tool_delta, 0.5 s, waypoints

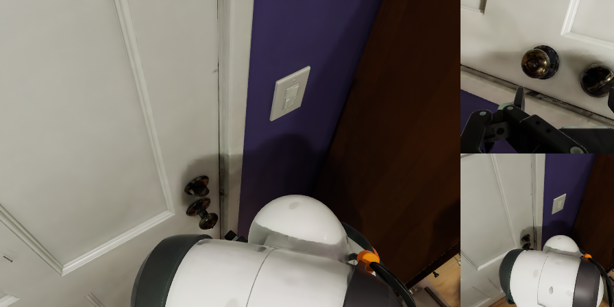R 25 894 337, -62 34 70, -38 -92 10, 88. Camera 780, 1 84 54, 100 -2 0

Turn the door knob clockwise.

R512455544465474516500
